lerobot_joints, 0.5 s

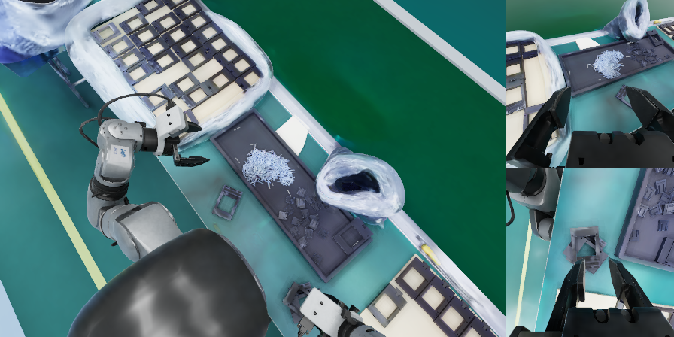R joints -10 -76 4 -48 11 33 78, 153 -150 67, -7 36 -93, 96 27 3, 33. L joints 21 39 74 -50 -16 75 -82, 157 277 124, 74 -34 -58, -36 -93 9, 80. Camera 107 16 663, 19 25 -95, 80 -61 0
{"right_j1.pos": -9.7, "right_j2.pos": -76.5, "right_j3.pos": 4.0, "right_j4.pos": -48.1, "right_j5.pos": 10.5, "right_j6.pos": 33.2, "right_j7.pos": 78.3, "right_grip.pos": 41, "left_j1.pos": 21.4, "left_j2.pos": 38.9, "left_j3.pos": 73.8, "left_j4.pos": -49.6, "left_j5.pos": -15.9, "left_j6.pos": 75.3, "left_j7.pos": -82.3, "left_grip.pos": 100}

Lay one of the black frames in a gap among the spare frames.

{"right_j1.pos": -3.9, "right_j2.pos": -80.8, "right_j3.pos": -1.4, "right_j4.pos": -51.7, "right_j5.pos": 8.3, "right_j6.pos": 32.3, "right_j7.pos": 80.6, "right_grip.pos": 41, "left_j1.pos": 21.4, "left_j2.pos": 38.9, "left_j3.pos": 73.8, "left_j4.pos": -49.6, "left_j5.pos": -15.9, "left_j6.pos": 75.3, "left_j7.pos": -82.3, "left_grip.pos": 100}
